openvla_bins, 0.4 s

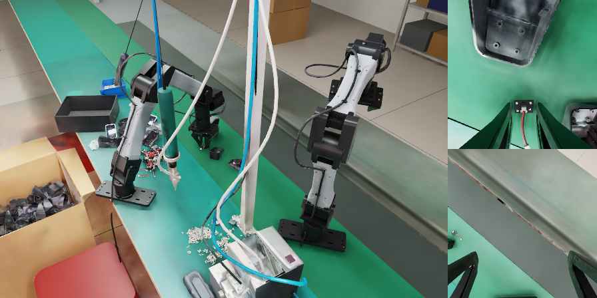R 389 -136 1084, 14 39 91, 95 20 -23, 98. L -80 -20 1443, 1 79 62, 94 21 -29, 29. Camera 882, 0 -79 -61

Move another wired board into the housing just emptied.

128 128 128 128 128 128 255 127 127 129 127 128 129 77
